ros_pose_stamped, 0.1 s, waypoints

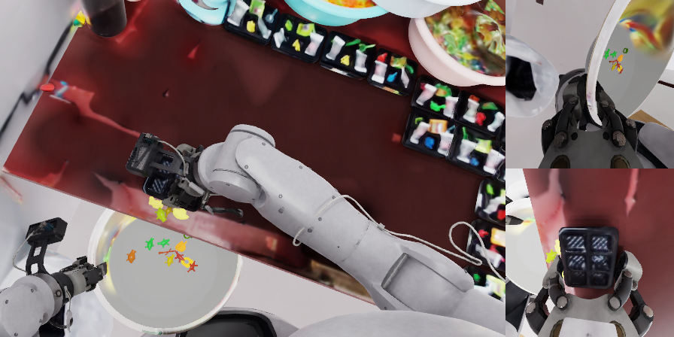R 386 158 14, 16 38 -91, 93 -37 1, 99. L 230 303 -79, 33 -46 -83, 13 -84 52, 7. Camera 151 193 854, 29 -21 -93, -6 -98 20
right_pose: {position: {x: 0.3864, y: 0.1577, z: 0.0135}, orientation: {x: -0.808, y: -0.550, z: -0.175, w: 0.115}}
right_gripper: {position: 0.0990}
left_pose: {position: {x: 0.2297, y: 0.3029, z: -0.0786}, orientation: {x: 0.950, y: 0.109, z: 0.144, w: 0.256}}
left_gripper: {position: 0.0073}

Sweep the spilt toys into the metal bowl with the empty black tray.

right_pose: {position: {x: 0.3276, y: 0.1786, z: 0.0136}, orientation: {x: -0.806, y: -0.551, z: -0.177, w: 0.123}}
right_gripper: {position: 0.0959}
left_pose: {position: {x: 0.2307, y: 0.3042, z: -0.0786}, orientation: {x: 0.950, y: 0.105, z: 0.148, w: 0.254}}
left_gripper: {position: 0.0000}
